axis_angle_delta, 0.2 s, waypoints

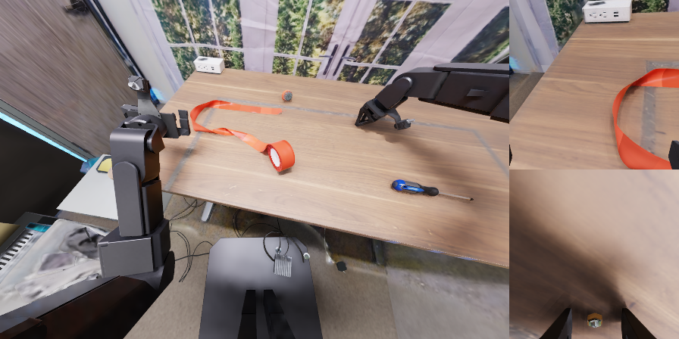R 653 -397 13, 16 10 -98, -50 87 1, 30. L 578 277 122, 95 6 -30, 2 -99 -14, 99. Base. Camera 217 27 400, 50 -1 -86, -1 -100 0

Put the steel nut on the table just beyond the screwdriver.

right position: -0.1 0.0 -0.3; rotation: -0.76 0.34 0.55 0.8; gripper: 3.0
left position: 0.0 0.0 0.0
base: 0.0 0.0 -0.1
